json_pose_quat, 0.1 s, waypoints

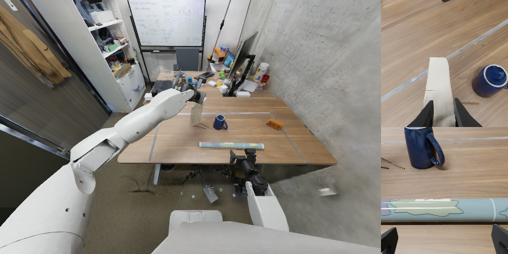R 453 -241 94, 94 1 -34, 0 -100 -3, 89. L 728 -12 288, 63 -43 -64, -56 -83 0, 20. Camera 159 60 699, 63 -1 -78, 0 -100 0
{"right": {"position": [0.453, -0.241, 0.094], "rotation": [0.012, -0.819, 0.009, -0.574], "gripper": 0.089}, "left": {"position": [0.728, -0.012, 0.288], "rotation": [0.126, 0.866, -0.265, 0.405], "gripper": 0.020}}

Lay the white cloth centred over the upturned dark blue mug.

{"right": {"position": [0.455, -0.241, 0.096]}, "left": {"position": [0.737, -0.026, 0.287], "rotation": [0.127, 0.865, -0.269, 0.405], "gripper": 0.000}}
